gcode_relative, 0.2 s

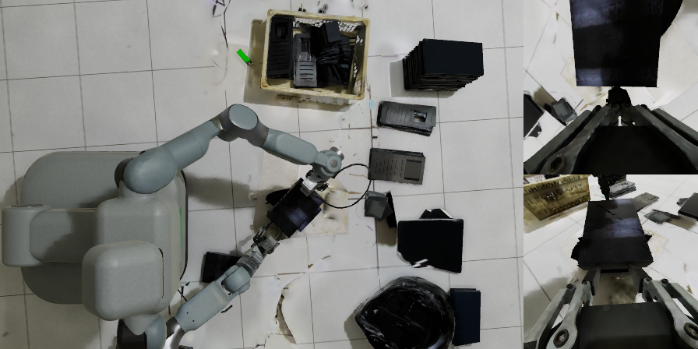R 403 -10 137, 52 54 -66, 72 -70 0, 52. L 549 147 146, -3 -32 -95, -70 68 -21, 0. Camera 299 240 2021, 3 -2 -100, 100 -1 3

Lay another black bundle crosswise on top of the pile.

T1 G91 G1 X2.5 Y0.5 Z-10.5 A0.4 B-0.4 C-0.5 S50.5
T2 G91 G1 X2.6 Y-0.4 Z-10.7 A0.2 B0.0 C-0.6 S0.0
